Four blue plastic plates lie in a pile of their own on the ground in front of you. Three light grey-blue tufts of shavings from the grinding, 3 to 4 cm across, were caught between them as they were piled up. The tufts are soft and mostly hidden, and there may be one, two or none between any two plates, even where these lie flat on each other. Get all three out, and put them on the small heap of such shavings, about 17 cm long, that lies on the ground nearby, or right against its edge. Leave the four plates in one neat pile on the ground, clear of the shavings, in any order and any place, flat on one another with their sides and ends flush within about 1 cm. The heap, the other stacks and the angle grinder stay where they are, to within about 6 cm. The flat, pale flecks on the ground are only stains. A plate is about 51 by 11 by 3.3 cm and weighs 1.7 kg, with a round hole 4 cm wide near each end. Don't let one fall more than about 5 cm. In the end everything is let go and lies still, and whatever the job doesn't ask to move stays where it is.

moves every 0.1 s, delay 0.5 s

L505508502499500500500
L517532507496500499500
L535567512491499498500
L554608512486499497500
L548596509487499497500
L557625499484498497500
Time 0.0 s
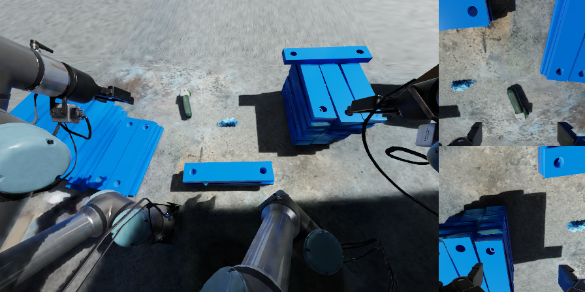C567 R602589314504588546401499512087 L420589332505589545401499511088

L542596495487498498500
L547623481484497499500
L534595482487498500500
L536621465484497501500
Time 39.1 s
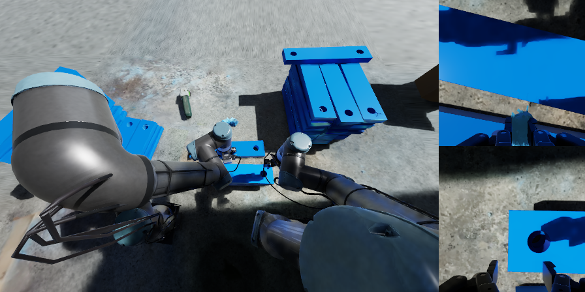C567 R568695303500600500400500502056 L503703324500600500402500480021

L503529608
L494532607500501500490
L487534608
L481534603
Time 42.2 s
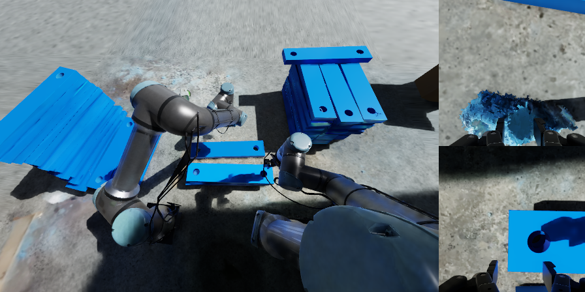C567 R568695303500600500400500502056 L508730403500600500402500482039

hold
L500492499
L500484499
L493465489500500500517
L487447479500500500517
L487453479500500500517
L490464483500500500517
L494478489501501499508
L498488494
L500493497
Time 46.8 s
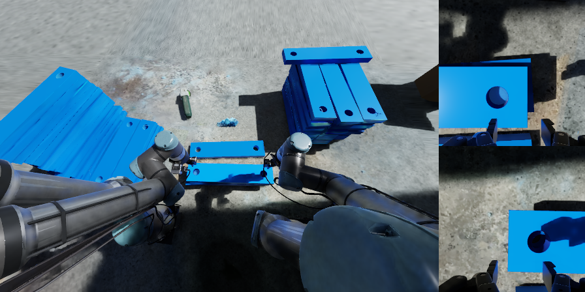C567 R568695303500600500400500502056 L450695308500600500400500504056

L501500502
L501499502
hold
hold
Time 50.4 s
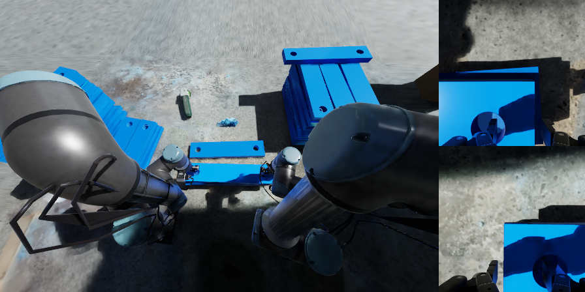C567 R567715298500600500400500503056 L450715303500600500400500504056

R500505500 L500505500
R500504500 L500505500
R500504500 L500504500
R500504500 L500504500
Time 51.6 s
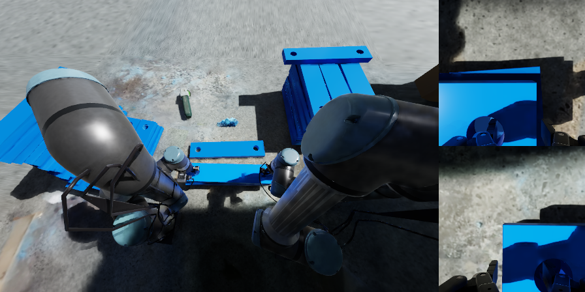C567 R567719298500600500400500503056 L450719303500600500400500504056

R499501500500500501462 L499500499500500500462
R499501500500500501462 L499500499500500500462
R499500500500500501462 L499500499500500500462
hold
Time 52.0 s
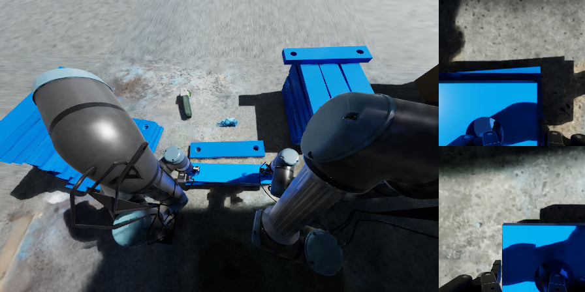C567 R567719298501600500400501504038 L450719303500600500400500504038

hold
hold
hold
hold
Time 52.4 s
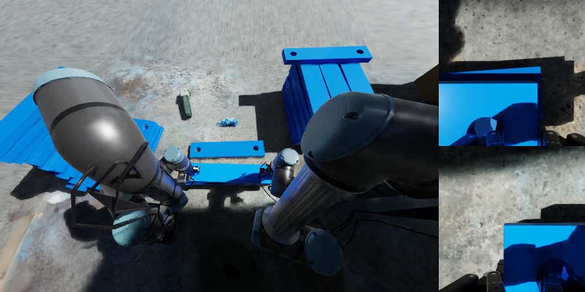C567 R567719298500600500400500504038 L450719303500600500400500504039

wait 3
R499490500 L499490500
R499480500 L499480500
R499469511 L499469512
R499460523 L499460523
R499467529 L499467528
R499476531 L499476529
R499486529 L498485526
R499493528500499499490 L499492524
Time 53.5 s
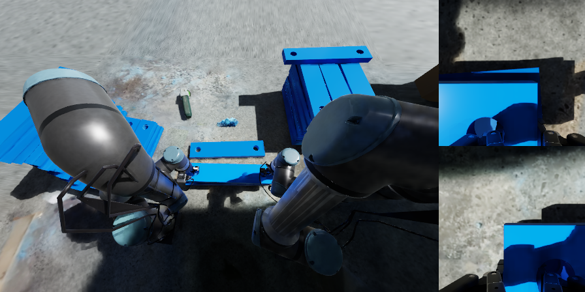C567 R567717298500600500400500504038 L449717303500600500400500504039

R499497527 L499496523500499500490
R500499527 L499499522
R500500527500498500490 L499500522
R500500521 L499500517
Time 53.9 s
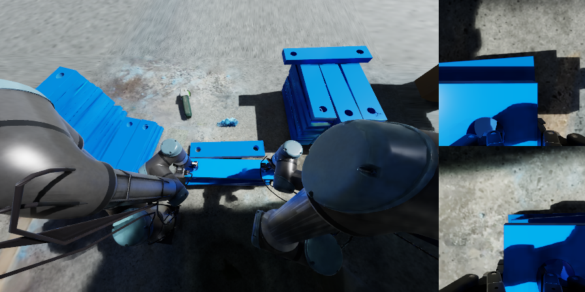C567 R567710305499600500400499504038 L449710309500600500400500504039

R500500521 L499500517
R499500521 L499501517500499500490
R499501522 L499501519
R499501524 L499501520
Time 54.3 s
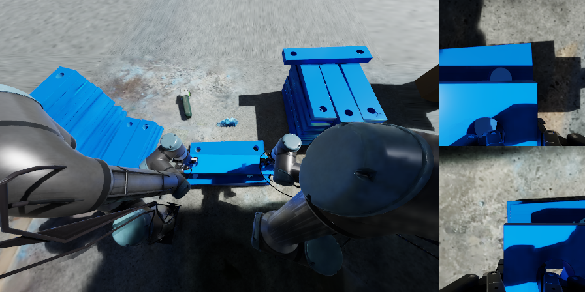C567 R566709311500600500400500503038 L448709314500600500400500503039

R499501525501499499490 L499501521
R499501526 L499501521501499500490
R500501526 L499501522
R500500521 L499500517
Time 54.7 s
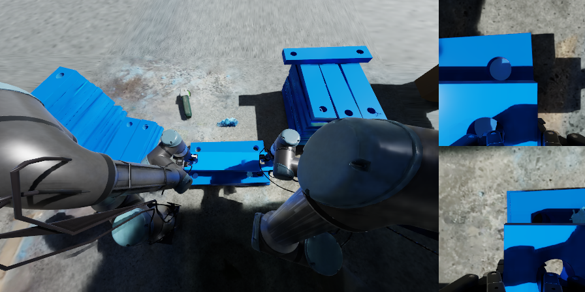C567 R566709316499600500400499502038 L448709318500600500400500503039

R500500520 L499500517500499500490
R500500521500499500490 L499500517
R500501523 L499501519
R500501525 L499501520500499500490
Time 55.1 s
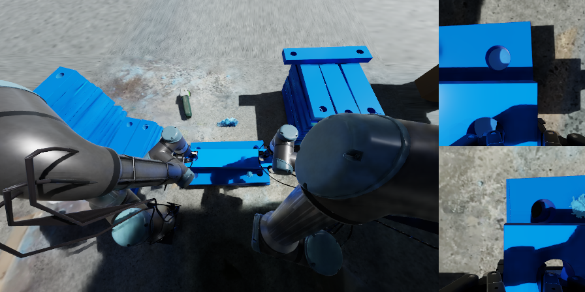C567 R566709321499600500400499502038 L448709322500600500400500502039

R499501526500499500490 L499501521
R499501526 L499501521500499500490
R499501526500498499490 L499501522
R500500520 L499500517
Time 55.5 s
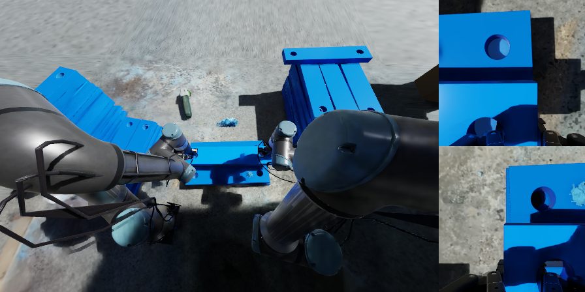C567 R565709326500600500400500501038 L448709327500600500400500501039

R500504519 L499504517
R500508518 L499508516
R500512518 L499511518
R500514519 L499514519
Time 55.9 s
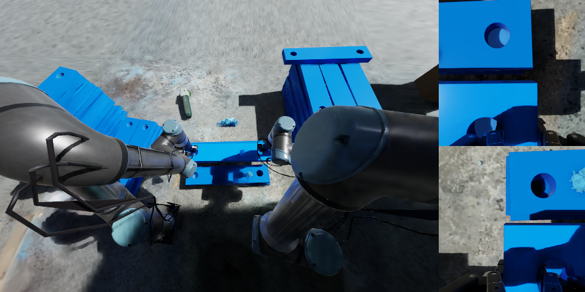C567 R565710331499600500400499500038 L447710331500600500400500500039

R500515520 L499515520
R500516520 L500516520
R500516520 L499516520
R500515519 L499515519
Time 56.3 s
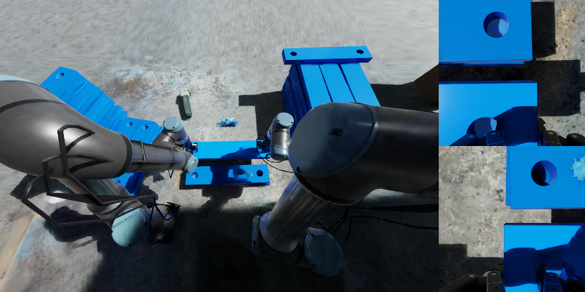C567 R565711336500600500400500499038 L447711335500600499400500500039

R500512516 L500512516
R500513513 L500512513
R500513510 L500513510
R500514508 L500513508
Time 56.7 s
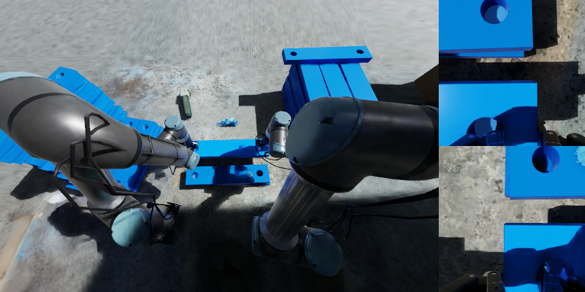C567 R564715341500600499400500499038 L447715340500600499400500500039

R500514507 L500513507
R500513506 L500513507
R501512506 L500512506
R501511505 L500511506
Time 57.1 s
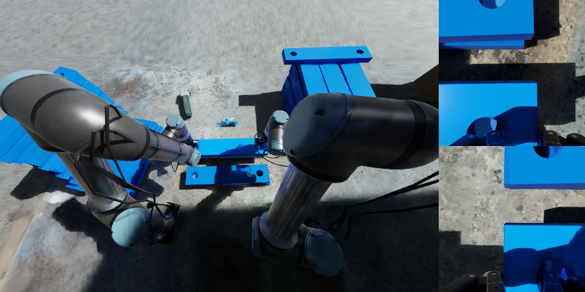C567 R564718344500600499400500499038 L446718343500600499400500500039

R501510505 L500510505
R500509505 L500509505
R500508504 L500508505
R500507504 L500507504
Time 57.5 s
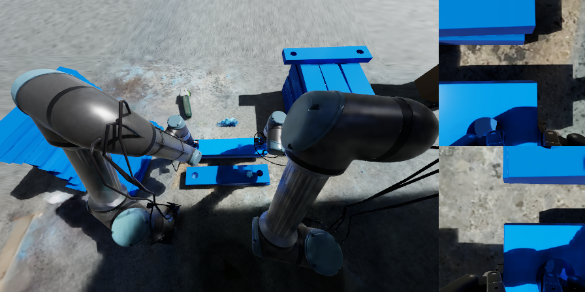C567 R564721345500600499400500499038 L446721344500600499400500500039

R501506504 L500506504
R501506504 L500505504
R501505503 L500505504
R501505503 L500504503
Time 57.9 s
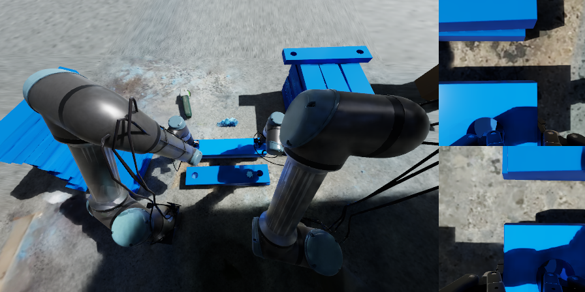C567 R564724346500600499400500499038 L446724345500600499400500500039

R500504503 L500504503
R500504503 L500504503
R500504503 L500504503
R501504503 L501503503
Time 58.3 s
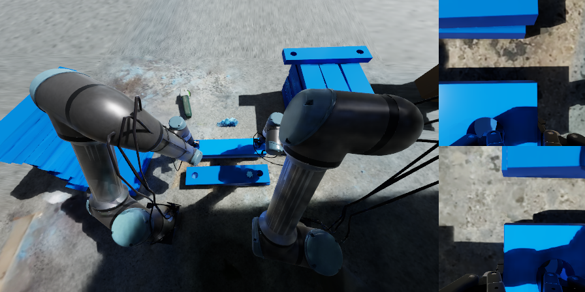C567 R564725347500600499400500499038 L446725346500600499400500500039

R501504502 L501503503
R501504502 L501503502
R501503502 L501503502
R501504502 L501503502
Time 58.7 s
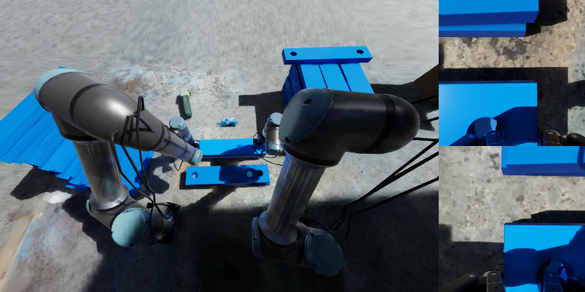C567 R564726347500600499400500499038 L446727346500600499400500500039

R501504502 L501503502
R501503502 L501503502
R501502502 L501502502
R501501502 L501501502
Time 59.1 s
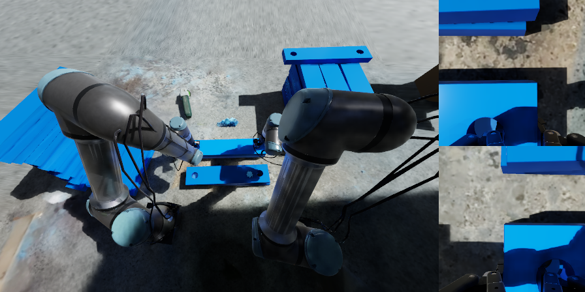C567 R564727347500600499400500499038 L446727346500600499400500500039

hold
hold
hold
hold
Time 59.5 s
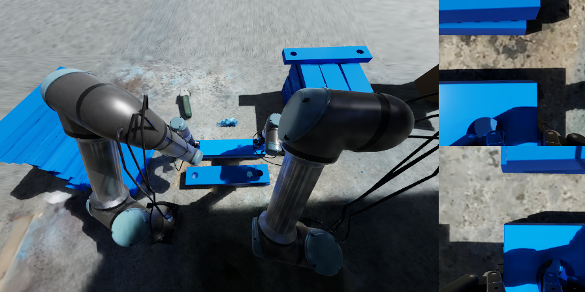C567 R564728347500600499400500499038 L446728346500600499400500500039

hold
hold
hold
hold
R500500499500501500518 L499500500500499500517
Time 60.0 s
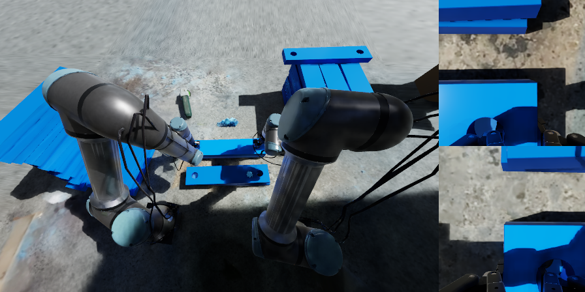C567 R564728348500600500400500499038 L446728347500600500400500500039

R500500499500501500518 L499500500500499500517
R500500499500501500518 L499500500500499500517
R499500499500500501518 L500500500500499500517
R499500499500500501518 L499500499500500500517
R498501498500500501505
R499501498
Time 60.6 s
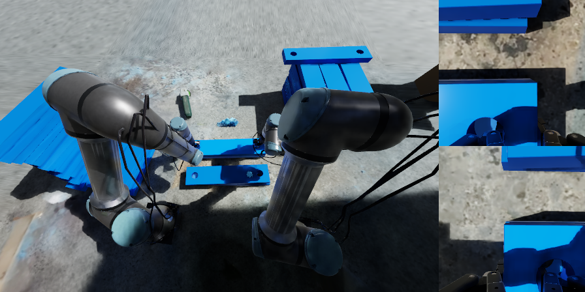C567 R564728348500600500400500499038 L446728347500600500400500500039

hold
hold
hold
hold
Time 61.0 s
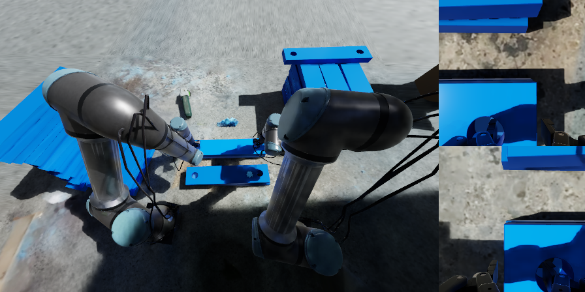C567 R564728348500600500400500499056 L446728347500600500400500499056

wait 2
R500484500 L501484501
R500468500 L501468501
R500452485 L500453485
R499442470 L500444470500499501500
R499437456 L500438455
R499435446500499500500 L499436446
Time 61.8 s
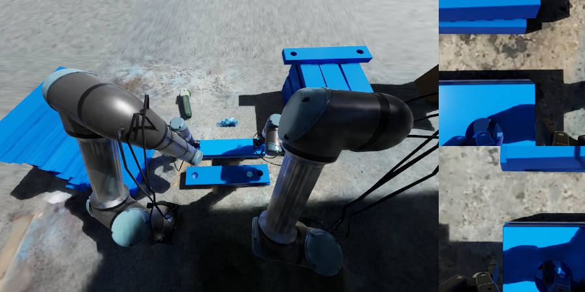C567 R564729347500600500400500499056 L446728347500600500400500500056

R499451451 L499451450
R499467458 L499467456
R499482466 L499482463
R499491472 L499492469500499500500
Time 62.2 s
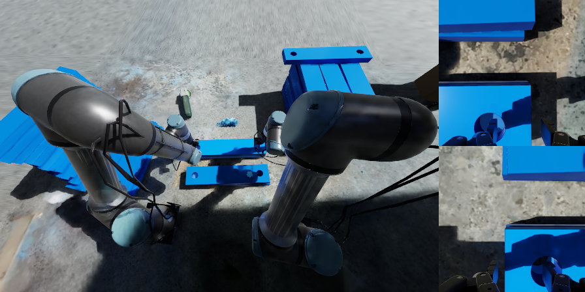C567 R564717343500600500400500499056 L446717343500600500400500500056

R499496475 L499497472
R499498477 L500499474
R499499480500499500500 L500500477
R500499481 L500500478
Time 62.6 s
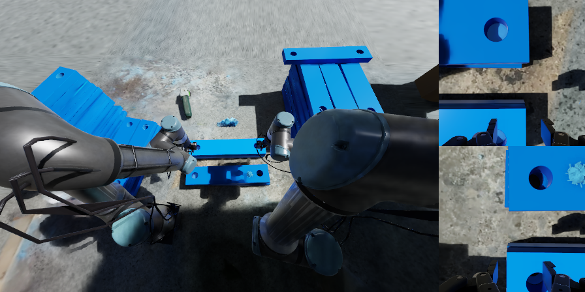C567 R564706333500600500400500499056 L446706332500600500400500499056

R500499481 L500500477
R500499480 L500500477
R500499479 L500500476
R499499479 L500500476500499500500
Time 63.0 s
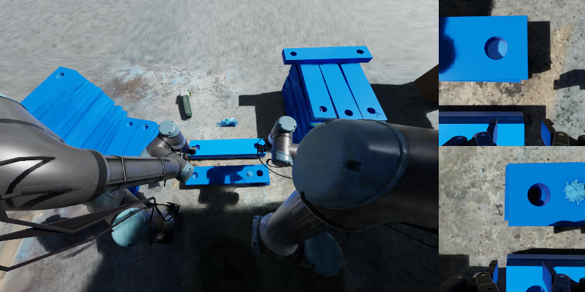C567 R564705327500600500400500499056 L446705325500600500400500498056

R499500480 L500500477
R499500481500499500500 L500500478
R500500486 L501500483
R500500487 L501500485
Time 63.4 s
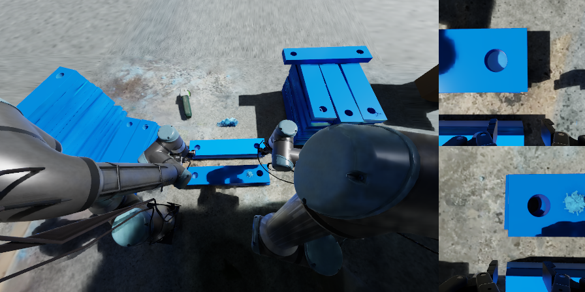C567 R564705322500600500400500498056 L446705320500600500400500498056

R500499488 L501500486
R500499488 L500500486
R500499489 L500500486
R500499489 L500500487
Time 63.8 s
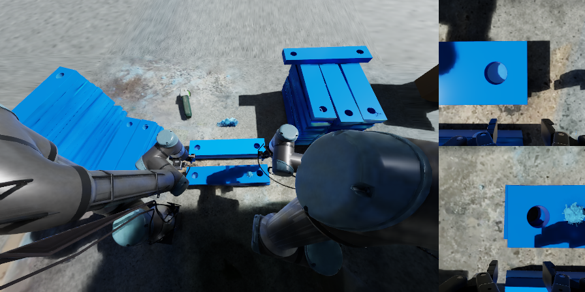C567 R564705317500600500400500498056 L446704314500600500400500498056

R500500490 L500501488
R500500491 L500501489
R500500492 L501501490
R500500493 L501500491
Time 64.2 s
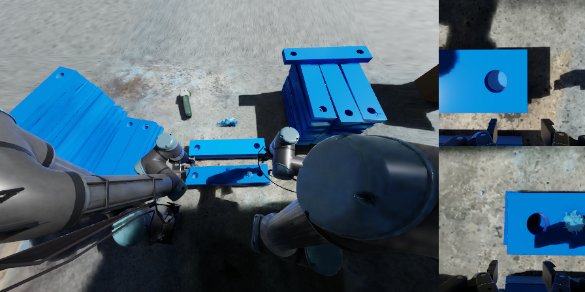C567 R564705314500600500400500497056 L446704311500600500400500497056

R500500493 L501500492
R500499494 L500500493
R500499495 L500500494
R500499495 L500500494500499500500
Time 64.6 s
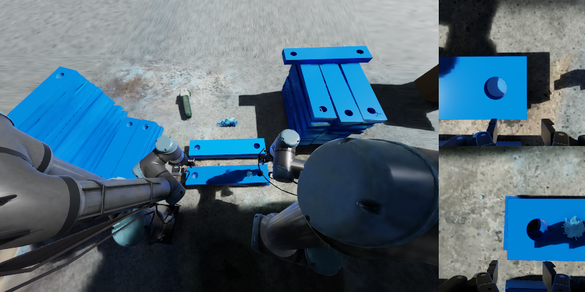C567 R564705312500600500400500497056 L446705308500600500400500497056

R500500496 L500500495
R499500496 L501500495
R499500496 L501500495
R500500496 L501500495
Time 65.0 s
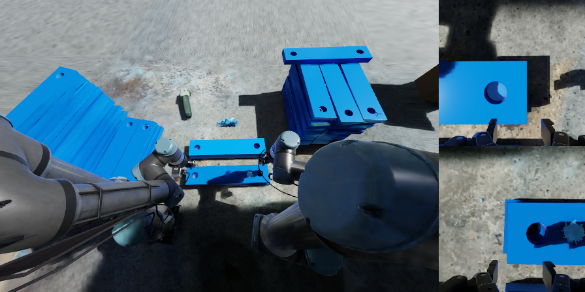C567 R564705310500600500400500497056 L446705306500600500400500497056

R500500496 L500500496
R500500496 L500500496
R500499497 L500500496
R500499497 L500500496
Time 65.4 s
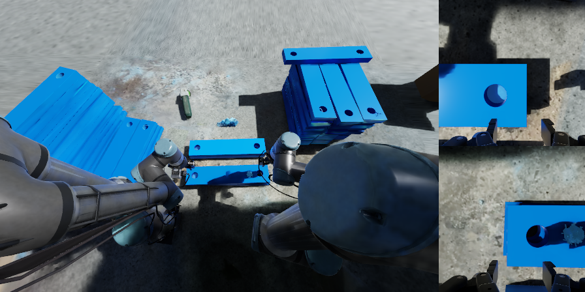C567 R564705309500600500400500497056 L446704305500600500400500497056

R500499497500499500500 L501500495
R500500497 L501500495
R500500497 L501500496
R500500498 L500501498
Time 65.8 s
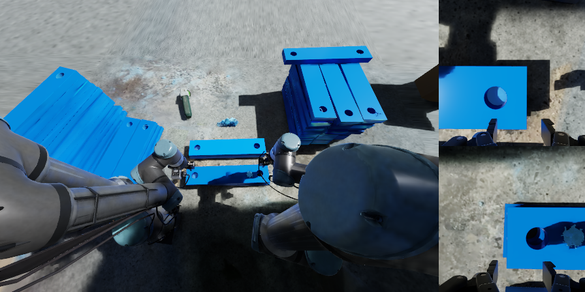C567 R563705308500600500400500497056 L446704304500600500400500496056

L500501499
hold
hold
hold
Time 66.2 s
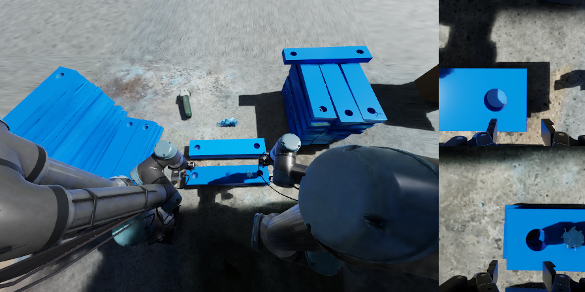C567 R563705307500600500400500497056 L446704303500600500400500496056

hold
hold
R499500500500498500500
R496502500500493500500
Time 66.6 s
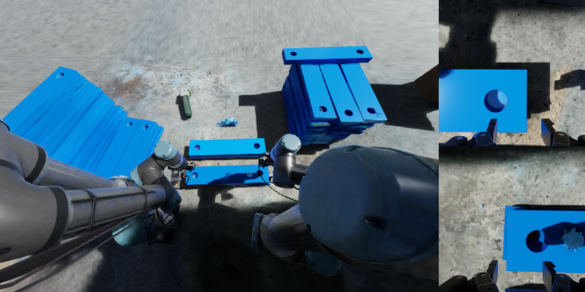C567 R563705307500600500400500496056 L446704303500600500400500496056

R491503499500486500500
R484506498500476500500
R478508496500467500500
R473511495500459500500
R468512493500452500500
R465514492500446500500
R463514491500443500500
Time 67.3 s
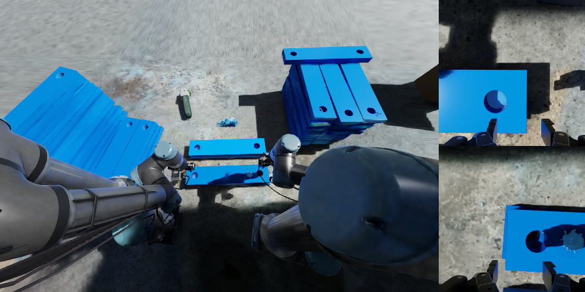C567 R562705307500600500401500489056 L446705303500600500400500496056

R462515489500441500500
R463514488500442500500
R465514487500444500500
R467513487500448500500
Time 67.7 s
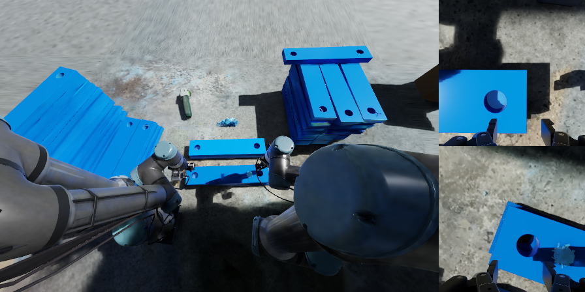C567 R557707306500600500408500461056 L446705303500600500400500496056

R471512488500454500500
R476510490500462500500
R482507492500472500500
R489505494500482500500
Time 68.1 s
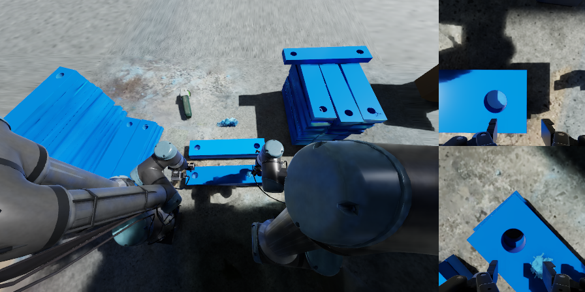C567 R547711303500600500442500419056 L446705303500600500400500497056

R493503496499490500500
R496502498499495500500
R498501499
hold
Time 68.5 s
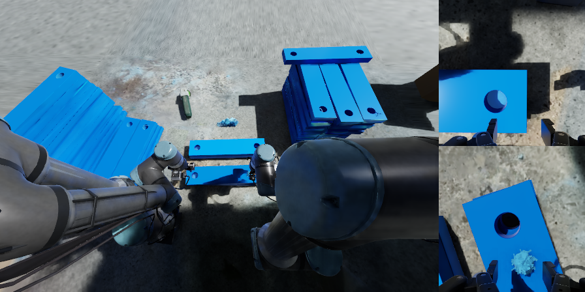C567 R541713301500600500475500403056 L446705303500600500400500497056

hold
hold
hold
hold
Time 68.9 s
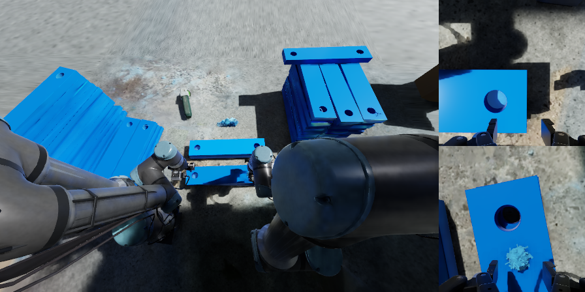C567 R539714300500600500483500401056 L446705303500600500400500497056

R501504500501500500482
R501507500501500500482
R502509500501500500482
R502511500
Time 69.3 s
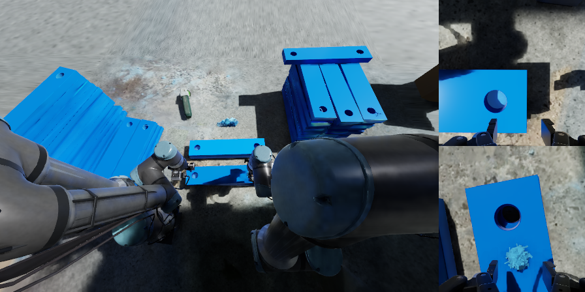C567 R539714300500600499484499401056 L446705303500600500400500497056

R502511500500500500489
R502510500
R502509500
R502508500
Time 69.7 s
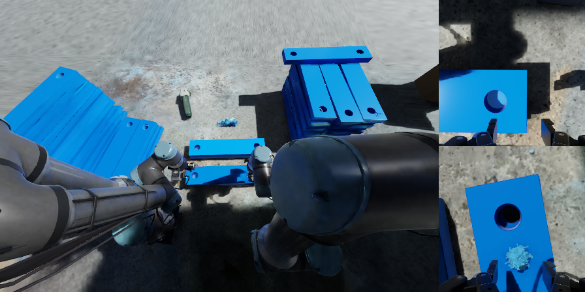C567 R539715300500600500484500401049 L446705303500600500400500497056

R502507500
R502507500
R502506500
R502506500
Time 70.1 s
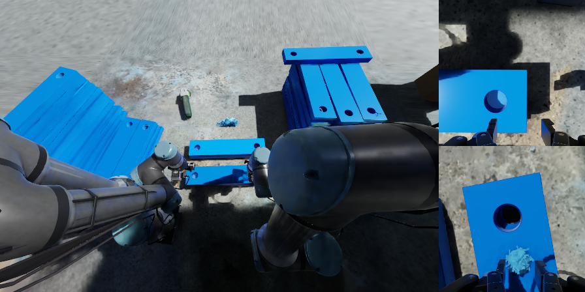C567 R539717300500600500484500401038 L446705303500600500400500497056

R502505500
R501505500
R501504500
R501504500
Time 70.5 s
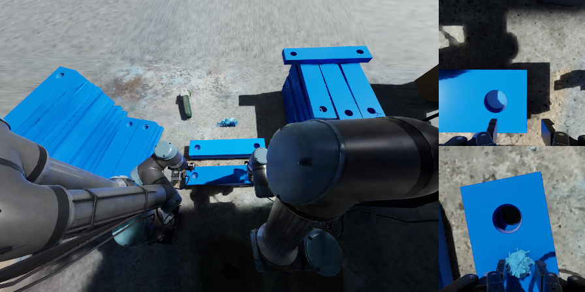C567 R540719300500600500484500401038 L446705303500600500400500497056

R501504500
R501504500
R501503500
R501503500
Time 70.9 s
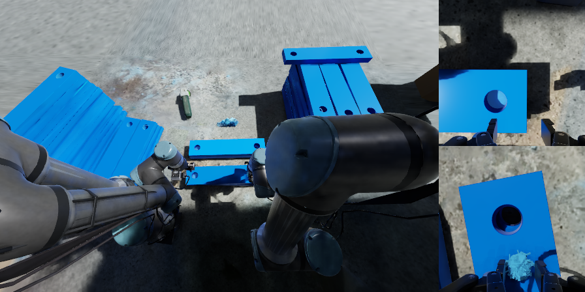C567 R540720300500600500484500401038 L446705303500600500400500497056

R501503501
R501503501
R501504501
R501503501
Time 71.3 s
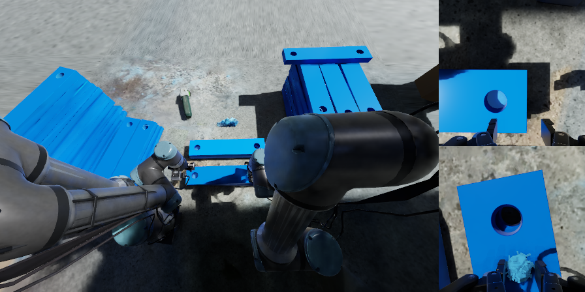C567 R540721300500600500484500401038 L446705303500600500400500497056

R501502501
hold
hold
hold
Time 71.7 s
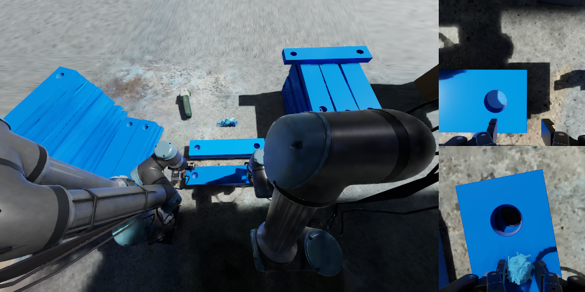C567 R540722300500600500484500401038 L446705303500600500400500497056

hold
hold
hold
R500500499500500500473
